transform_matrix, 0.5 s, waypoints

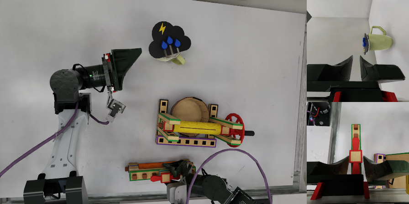R 180 54 76, -4 84 -54, 100 5 0, 48. L 543 168 166, 21 -98 0, 1 0 -100, 21. Camera 449 208 702, -5 -17 -98, 4 -99 16
right matrix: -0.029 0.999 -0.044 0.180 0.542 0.052 0.838 0.054 0.840 0.000 -0.543 0.076; gripper: 0.048
left matrix: -0.978 0.013 0.208 0.543 -0.208 0.004 -0.978 0.168 -0.013 -1.000 -0.002 0.166; gripper: 0.021

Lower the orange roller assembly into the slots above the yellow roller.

right matrix: -0.021 0.998 -0.051 0.182 0.541 0.054 0.839 0.055 0.841 -0.009 -0.541 0.081
left matrix: -0.978 0.013 0.208 0.543 -0.207 0.004 -0.978 0.168 -0.014 -1.000 -0.001 0.166; gripper: 0.022
